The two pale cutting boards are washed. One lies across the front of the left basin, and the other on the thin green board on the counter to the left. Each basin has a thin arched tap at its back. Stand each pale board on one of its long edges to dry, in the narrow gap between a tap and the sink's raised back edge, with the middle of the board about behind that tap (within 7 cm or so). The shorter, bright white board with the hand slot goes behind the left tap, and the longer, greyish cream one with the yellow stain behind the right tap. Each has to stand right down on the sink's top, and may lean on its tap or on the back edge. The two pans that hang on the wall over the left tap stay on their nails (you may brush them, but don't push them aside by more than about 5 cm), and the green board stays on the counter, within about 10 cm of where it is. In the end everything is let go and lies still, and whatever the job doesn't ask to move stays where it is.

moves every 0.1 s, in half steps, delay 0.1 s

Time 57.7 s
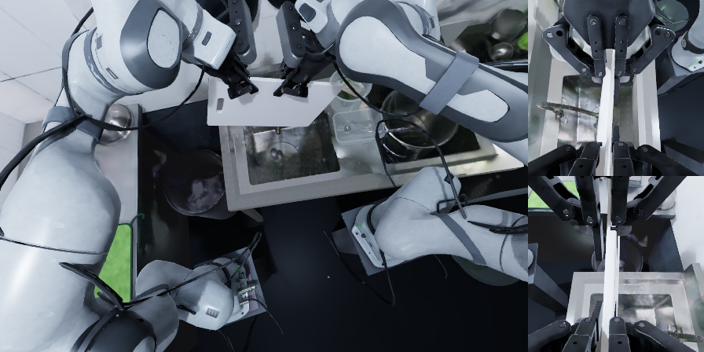C573 R494642340439579494487497599010e609595250 L481634339538593506513501401011e431587216

R508502501502500498490 L501502496
R508502501 L501502496
R508502501 L501502496
R508502501 L501502496
R508502501 L499502496
R508502501 L499500496498502502529
R508502503 L497498495498502502529
R508500503 L497498495498502502529
R501486504 L492504497495502503520
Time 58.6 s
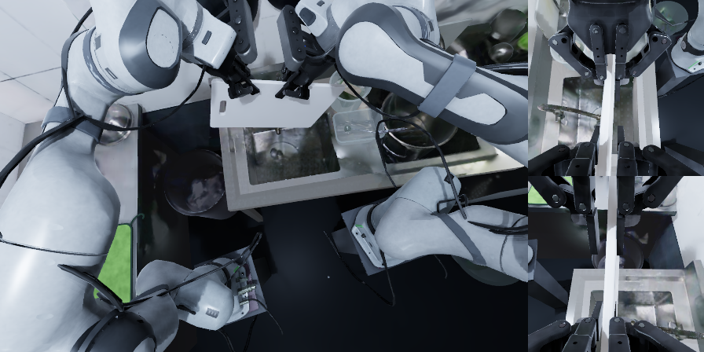C573 R495645340441581494487497599010e609595249 L482633339538592506512502401024e431587216

R497472508 L479486494495502503512
R495464507501502506490 L468464495493502505500
R494464509501502506490 L464464496493500505500
R494464509501502506490 L454452498493500505500
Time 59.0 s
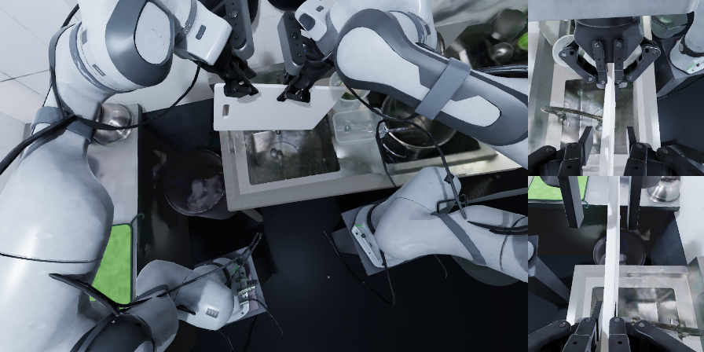C573 R496647340442581494486498599010e609595249 L481627338539592507511503401040e431587215

R492464509501502506490 L447448499493500505500
R493464507501502506490 L453462502493500505500
R489460527513502498490 L440468498493500505500
R486454546522504492490 L426478491491500507500
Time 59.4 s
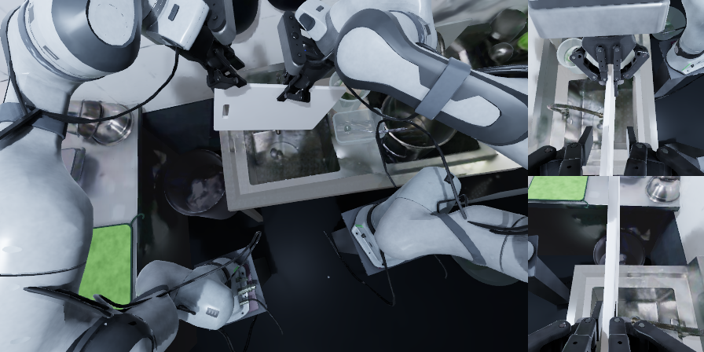C573 R496647340442581494486497599010e609595249 L476617336540591507512503401040e430587215

R484452548522506492490 L432492492491500507500
R479446553522506490490 L419502486493502507500
R476446557522508488490 L410510478495502507500
R475446561523510486490 L403516473495504507500
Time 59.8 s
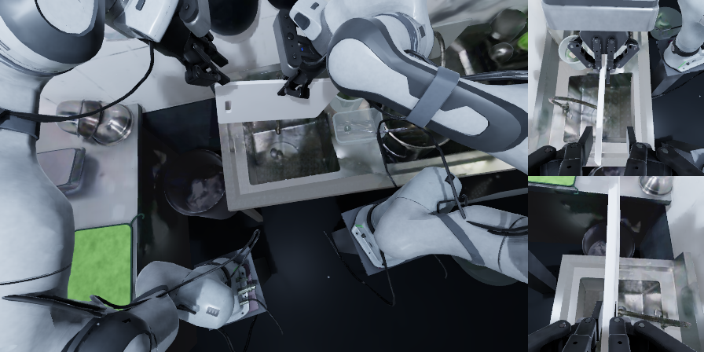C573 R496646344448585503485487598010e607595249 L468611333540591507513502401040e429587215

R475446565523510486490 L396516468495502507500
R472448566525510486490 L391520463495502507500
R473448564525510486490 L393524461494504509500
R474454579527512486490 L420530472494504509500
